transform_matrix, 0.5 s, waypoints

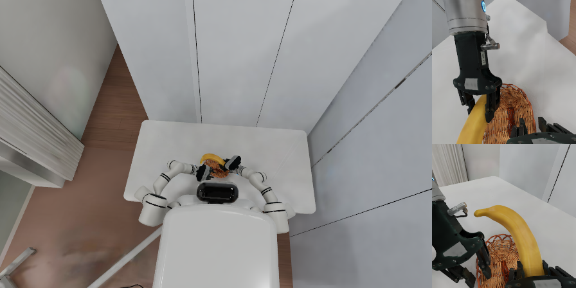R 395 -32 88, 50 57 -65, 79 -60 8, 34. L 324 30 62, 18 -60 -78, -85 31 -43, 27. Camera -186 -1 1468, 46 1 -89, 6 -100 2
right matrix: 0.349 0.794 0.498 0.395 0.554 -0.603 0.574 -0.032 0.756 0.076 -0.651 0.088; gripper: 0.034
left matrix: -0.498 -0.849 0.175 0.324 -0.737 0.308 -0.602 0.030 0.458 -0.429 -0.779 0.062; gripper: 0.027

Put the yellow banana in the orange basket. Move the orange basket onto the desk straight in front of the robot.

right matrix: 0.354 0.790 0.500 0.387 0.555 -0.608 0.568 -0.022 0.753 0.077 -0.653 0.064; gripper: 0.024
left matrix: -0.494 -0.851 0.178 0.317 -0.743 0.308 -0.594 0.069 0.451 -0.425 -0.785 0.107; gripper: 0.030
